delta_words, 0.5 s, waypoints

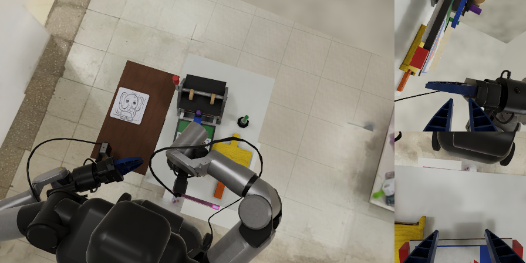R -47 1145 63, -5 97 -23, -98 0 21, 51. L -209 1107 94, 95 0 30, -13 -90 42, 17. Camera 1245, 0 98 18, 100 0 0

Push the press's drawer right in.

R left 1 down 6 near 1 tipaway 0 close 1 L left 1 away 2 tipaway 49 tipleft 16 open 1
